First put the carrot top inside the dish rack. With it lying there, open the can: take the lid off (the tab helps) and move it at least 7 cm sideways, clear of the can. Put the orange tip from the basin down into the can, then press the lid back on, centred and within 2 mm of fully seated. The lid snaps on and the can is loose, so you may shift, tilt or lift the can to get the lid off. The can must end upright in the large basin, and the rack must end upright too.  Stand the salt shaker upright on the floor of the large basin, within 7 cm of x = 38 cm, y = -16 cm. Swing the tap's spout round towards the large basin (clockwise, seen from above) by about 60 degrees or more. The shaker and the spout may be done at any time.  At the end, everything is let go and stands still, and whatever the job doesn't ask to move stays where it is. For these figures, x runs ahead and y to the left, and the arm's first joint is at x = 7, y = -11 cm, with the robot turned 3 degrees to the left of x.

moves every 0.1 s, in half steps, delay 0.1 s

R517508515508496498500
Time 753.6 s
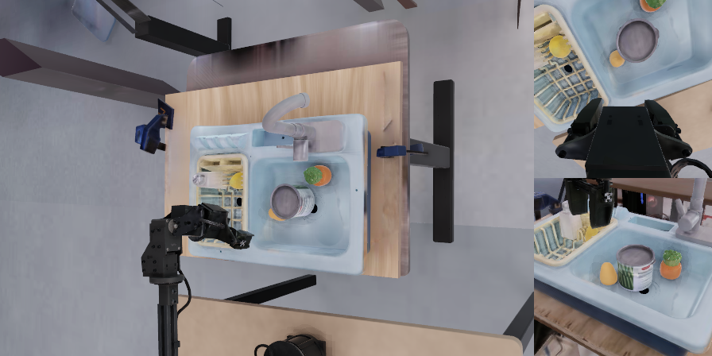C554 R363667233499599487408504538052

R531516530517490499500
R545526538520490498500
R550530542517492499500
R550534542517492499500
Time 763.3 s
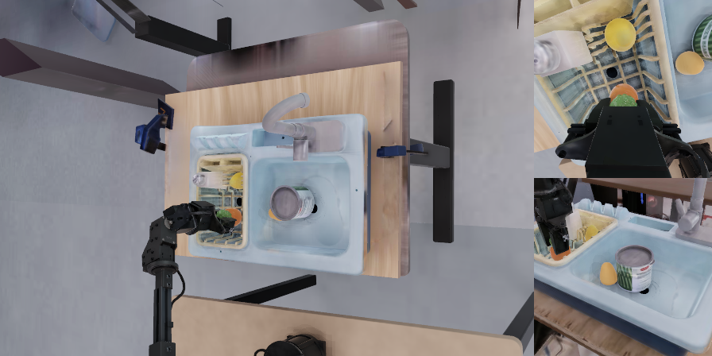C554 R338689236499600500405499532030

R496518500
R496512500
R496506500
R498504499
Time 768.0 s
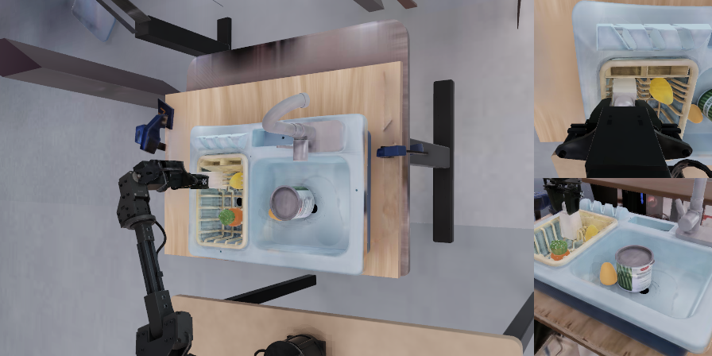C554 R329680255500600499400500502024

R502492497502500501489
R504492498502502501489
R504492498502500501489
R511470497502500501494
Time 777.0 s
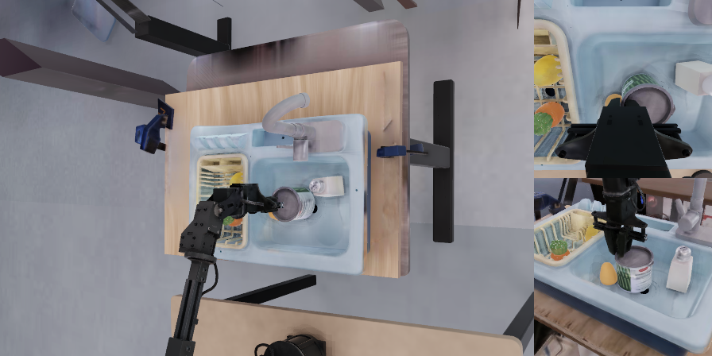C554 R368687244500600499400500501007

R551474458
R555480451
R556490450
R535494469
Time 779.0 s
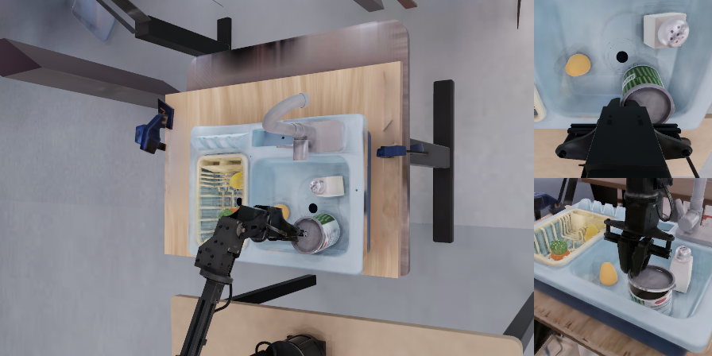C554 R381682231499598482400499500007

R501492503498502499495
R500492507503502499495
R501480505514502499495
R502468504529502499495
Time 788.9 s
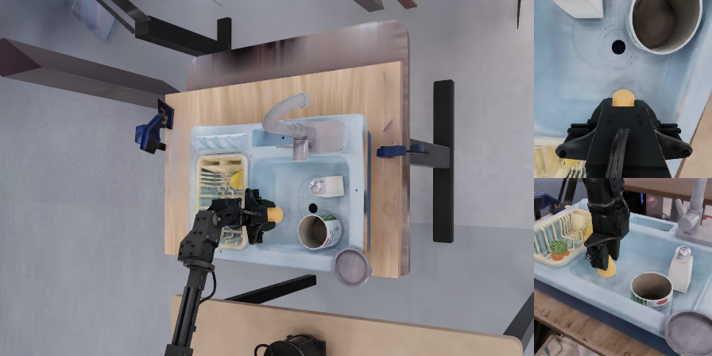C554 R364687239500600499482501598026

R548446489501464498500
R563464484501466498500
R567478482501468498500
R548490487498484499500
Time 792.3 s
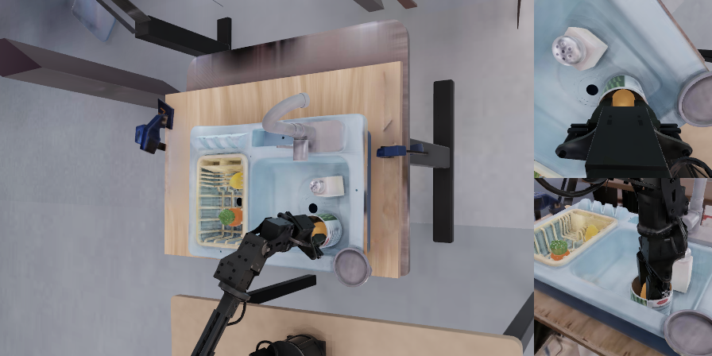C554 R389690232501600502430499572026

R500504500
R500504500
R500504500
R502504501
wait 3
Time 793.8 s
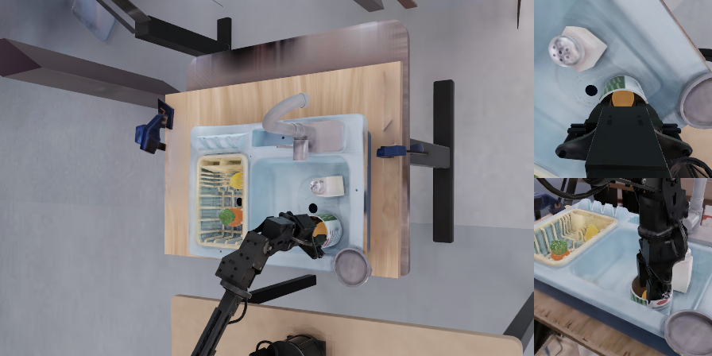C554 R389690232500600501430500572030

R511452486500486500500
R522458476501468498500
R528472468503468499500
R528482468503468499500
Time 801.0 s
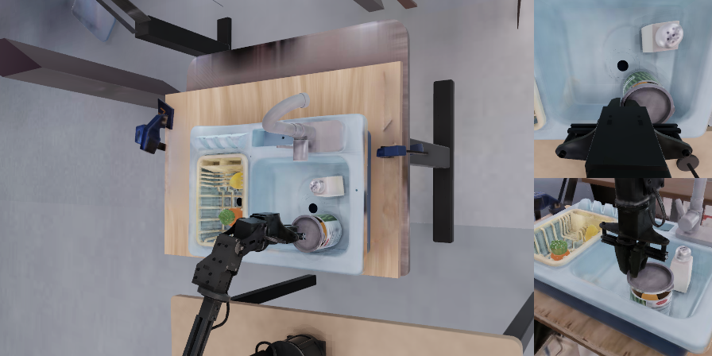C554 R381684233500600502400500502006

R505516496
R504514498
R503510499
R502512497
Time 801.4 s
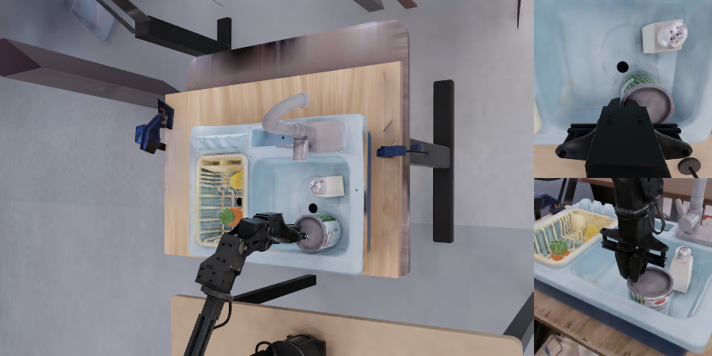C554 R381686232500600503400500502006

R504516498
R502516497
R502516497
R504510498
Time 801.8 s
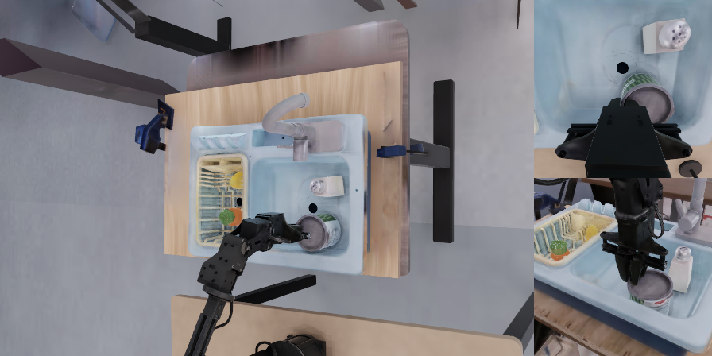C554 R381687233500600503400500502006

R502510497
R502510497
R502510497
R504510498
R502510497
R502510497
R504510498
R504510498
R502510497
R502510497
R504510498
R502508497
R504502498497500501517
R504494498497500501517
R504466500502500501512
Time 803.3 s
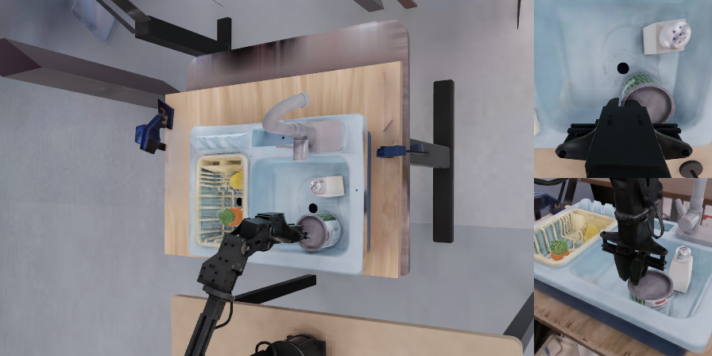C554 R381687233500600504400500502020

R507440504503502499500
R517412522514506499500
R524398533524508498500
R533402538529508499500
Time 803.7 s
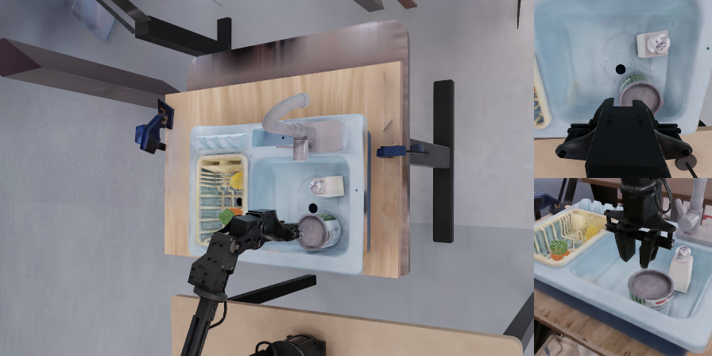C554 R383674237501600509400500505022

R535410542527508498500
R538418549524510498500
R540426554524508498500
R541438560522508499500
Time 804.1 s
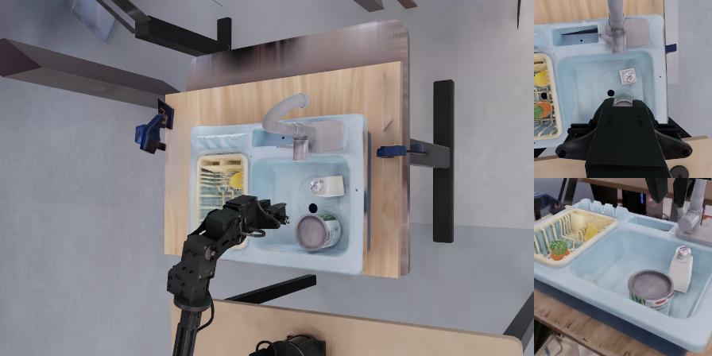C554 R390656247504595530401501511022

R541442564522510499500
R534454564520508498500
R529466560515508498500
R523476551513506498500
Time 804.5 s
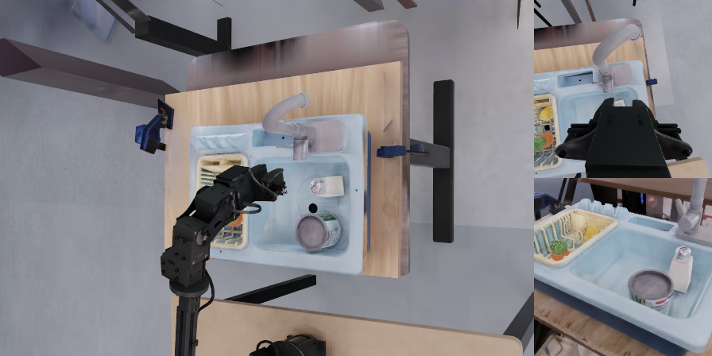C554 R397645261508589544401501516022

R518480555513506498500
R517482561514508499500
R513486559513506498500
R510494562514504497500
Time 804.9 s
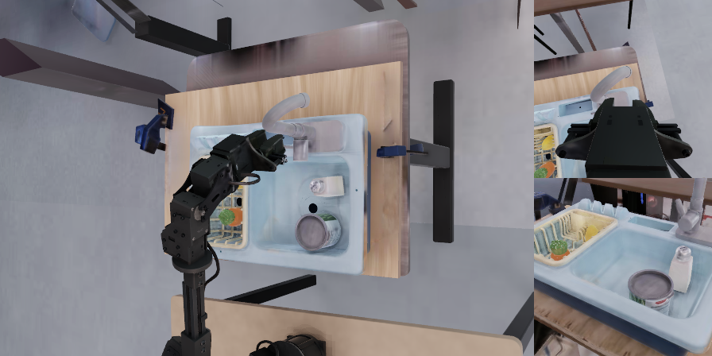C554 R401640272511584553402500521022

R509498571516504496500
R506500567514504497500
R504518563515502495500
R504530559515502495500
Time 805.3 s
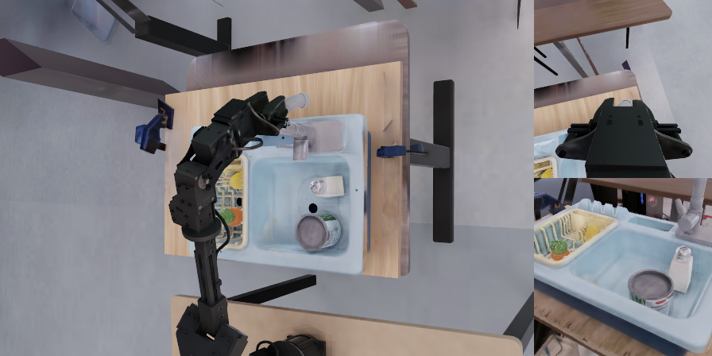C554 R402639285515576564403499524022

R503526549514500497500
R501522533508500498500
R500524516500500500500
R500524507495500501500
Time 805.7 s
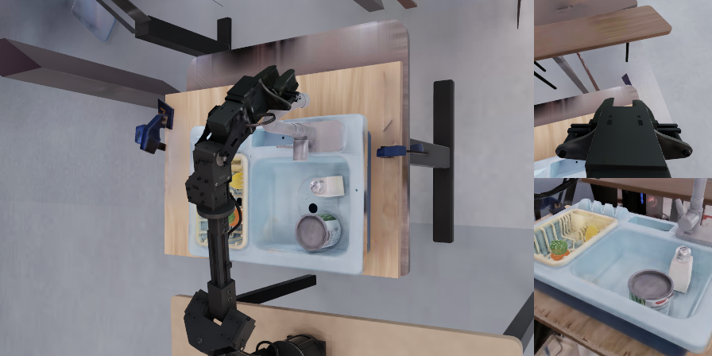C554 R403644292516571568403499524022

R501522505493500500500
R501524505493500500500
R501518503495500501500
R500512500495500501500
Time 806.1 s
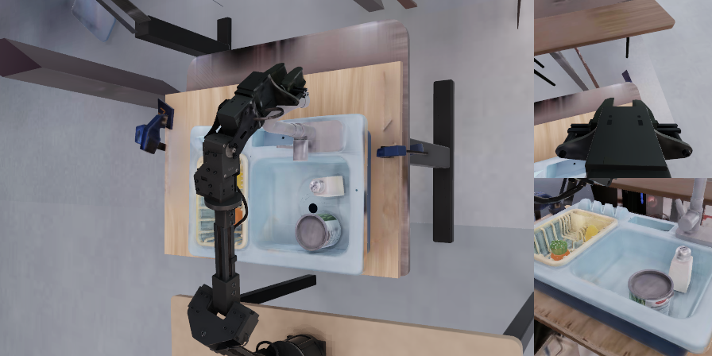C554 R403649294516574566403499524022

R500512500
R500516500495500501500
R500512500
R500506500
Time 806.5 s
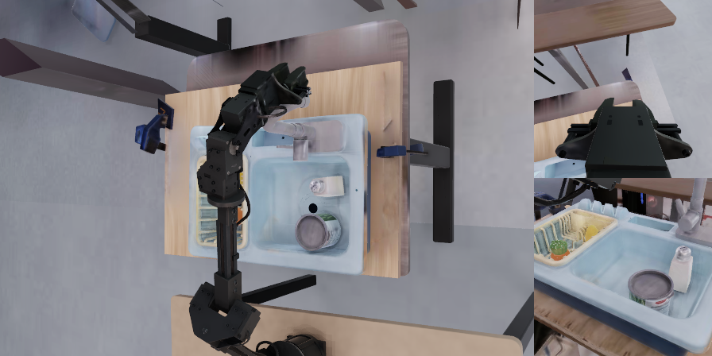C554 R403650294516575564403499524022

hold
hold
hold
hold
R504500477
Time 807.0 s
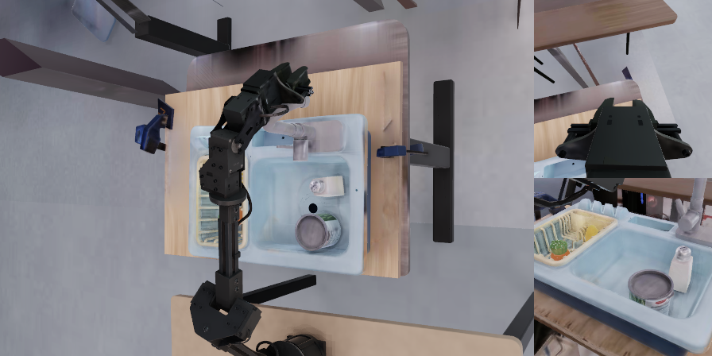C554 R403651294515576564403499524022

R510500457
R515490448
R515482448
R509484459
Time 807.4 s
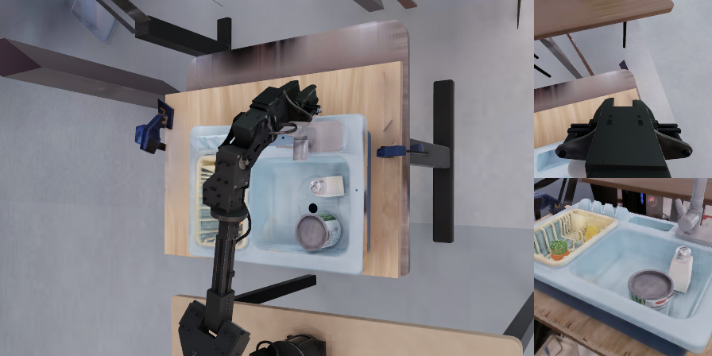C554 R405654286515578561403500525022

R508482467
R508484475
R509484477
R508488479
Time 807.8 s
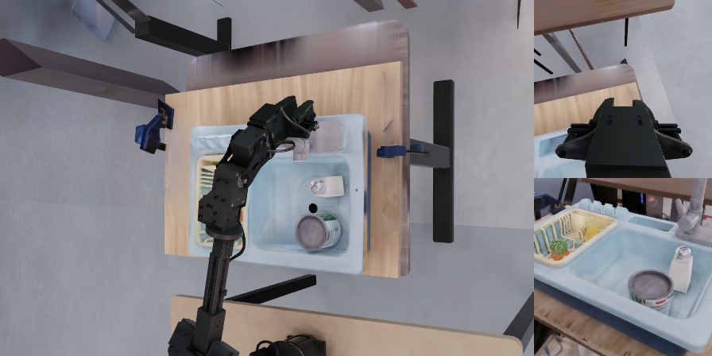C554 R405653281515578561403500524022

R507490481
R506486483
R504486481
R505488484
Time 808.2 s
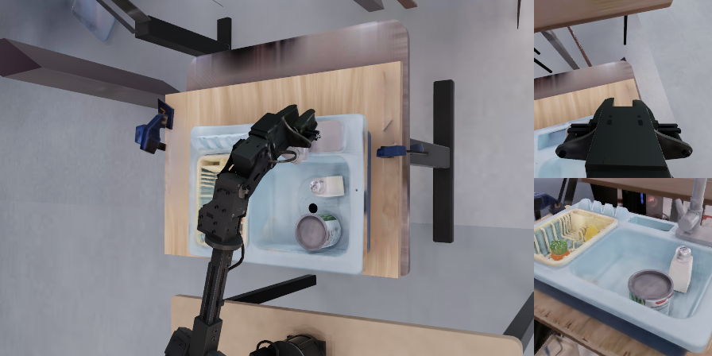C554 R405653278515578561403500524022

R503488490
R503486495
R504490498
R504490498
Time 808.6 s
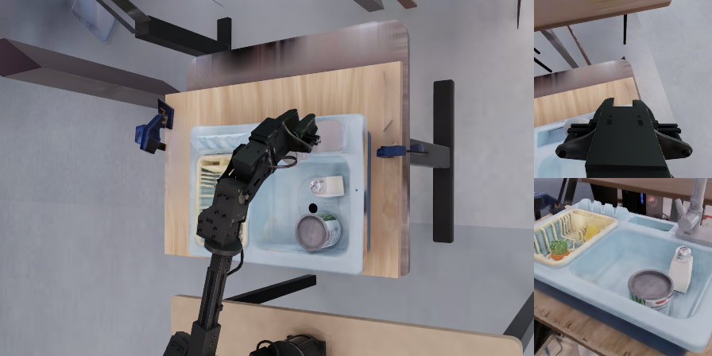C554 R405653277515578561403500524022

R501488498
R502490497
R502490497
R505490496
R504488498
R504488498
R504490498
R504490498
R504490498
R504460498504500498522
R504434498504500498522
R504424486504500498512
R502432473
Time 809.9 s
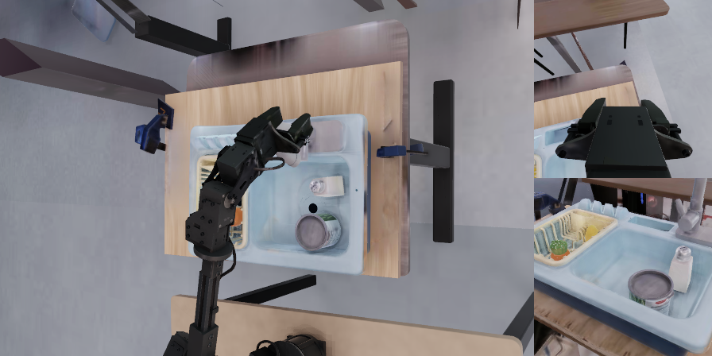C554 R405642276515576563403500523043

R499436460
R497430447
R499450462
R501470482
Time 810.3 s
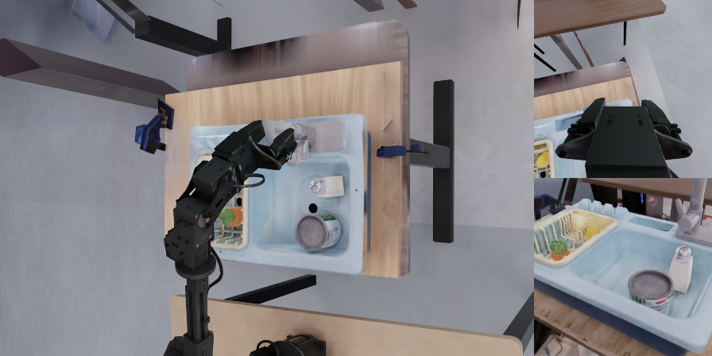C554 R404633270515577562403500524044

R502488492
R503490495
R501492494
R503492495
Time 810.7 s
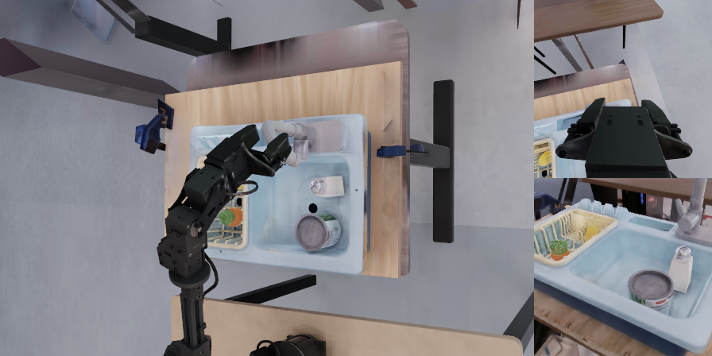C554 R404633269515577562403500524044

R503492495
R503492495
R503492495
R501492494
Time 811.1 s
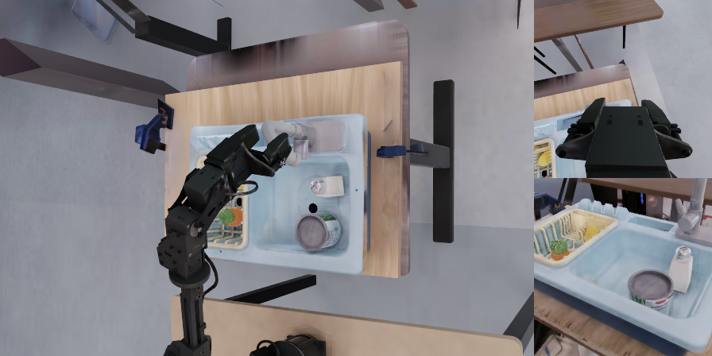C554 R404633269515577562403500524044

R501492494
R502494497
R503492495
R503492495
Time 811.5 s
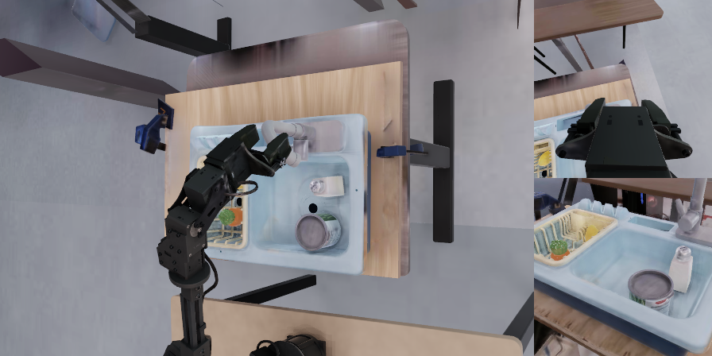C554 R404633269515577562403500524044

R502494497
R503492495
R501492494
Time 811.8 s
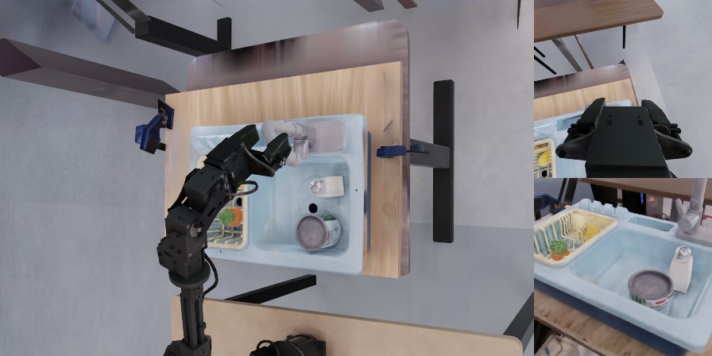C554 R404633269515577562403500524044

R501494494
R502496497
R502494497
R502494497
R502494497
R500492496
done
